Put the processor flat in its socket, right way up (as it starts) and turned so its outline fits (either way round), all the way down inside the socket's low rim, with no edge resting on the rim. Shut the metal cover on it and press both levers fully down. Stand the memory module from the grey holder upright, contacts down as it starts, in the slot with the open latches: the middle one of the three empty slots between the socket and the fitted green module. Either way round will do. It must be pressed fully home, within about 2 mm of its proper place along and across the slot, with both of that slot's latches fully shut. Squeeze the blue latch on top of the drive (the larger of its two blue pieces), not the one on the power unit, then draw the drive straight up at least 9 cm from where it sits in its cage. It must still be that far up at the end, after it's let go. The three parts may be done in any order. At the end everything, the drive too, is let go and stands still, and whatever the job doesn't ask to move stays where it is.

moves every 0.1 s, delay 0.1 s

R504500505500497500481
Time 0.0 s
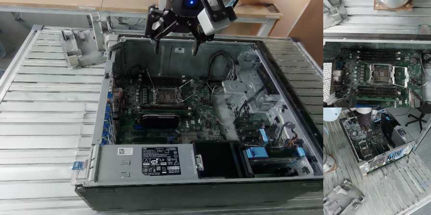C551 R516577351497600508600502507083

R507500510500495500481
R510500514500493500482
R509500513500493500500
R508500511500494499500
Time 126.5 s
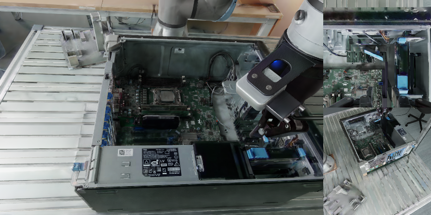C551 R551577299500600499505499400032

R503501491
R503502491
R503502489
R503502490
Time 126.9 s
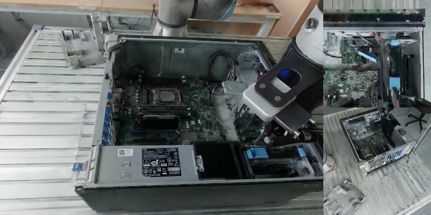C551 R551577296500600499505499400032

R503501491
R503501492
R502501494
R502503495
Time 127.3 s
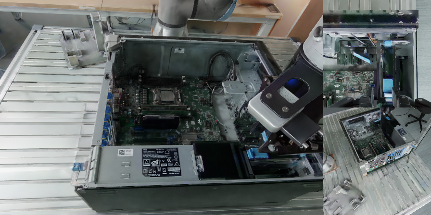C551 R552577293500600499505499400032

R502504496
R502504495
R501503495
R501503495
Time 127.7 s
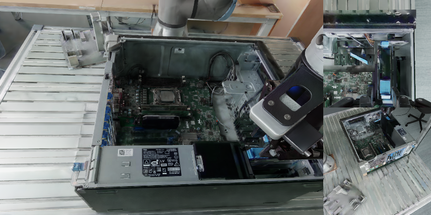C551 R553578291500600499505499400032

R501503497
R501504498
R501504499
R500504500
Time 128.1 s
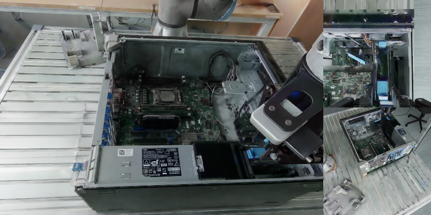C551 R553579290500600499505499400032

R500504501
R500504501
R501505500
R501505500
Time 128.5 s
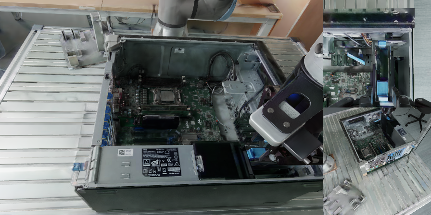C551 R553580290500600499505499400032

R500505500
R500504500
R500505500
R500505500
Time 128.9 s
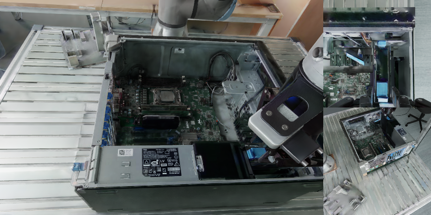C551 R553581290500600499505499400032

R500505500
R500503500
R500502501
hold
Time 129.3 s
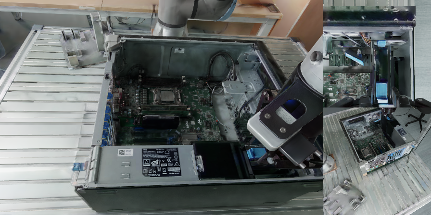C551 R553582290500600499505499400032

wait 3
R500501500501500500468
R500501500501500500468
R500500500500500500470
R500500500500500500480
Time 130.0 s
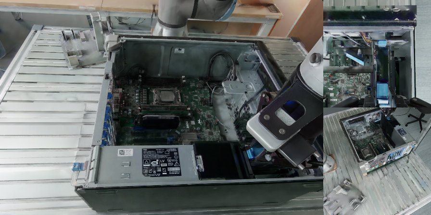C551 R553582290500600500505500400020

R500500500500500500480
R500500500500500500480
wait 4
R501500500
R503500500
R503500500
R504500500
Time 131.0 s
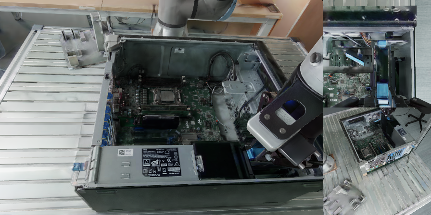C551 R553582290500600500505500400020

R503500500
R503500500
R503500500
R503500500
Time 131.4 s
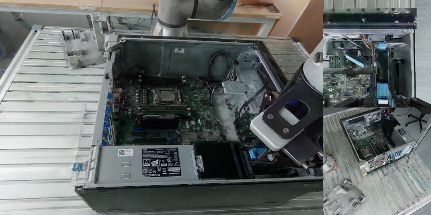C551 R554582290500600499505499400020

R504500500
R504500500
R504500500
R503500500
